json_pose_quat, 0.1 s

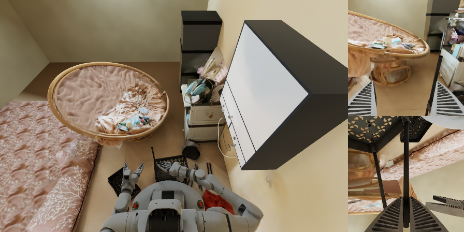R 407 68 514, 40 86 -30, -84 48 26, 11. L 402 253 551, 92 0 -39, 0 -100 0, 119. Camera -63 -28 1652, 65 -1 -76, -1 -100 1
{"right": {"position": [0.407, 0.068, 0.514], "rotation": [0.451, -0.335, 0.733, 0.384], "gripper": 0.011}, "left": {"position": [0.402, 0.253, 0.551], "rotation": [0.000, 0.834, 0.001, 0.552], "gripper": 0.119}}

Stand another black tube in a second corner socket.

{"right": {"position": [0.390, 0.079, 0.516], "rotation": [0.475, -0.361, 0.721, 0.352], "gripper": 0.000}}
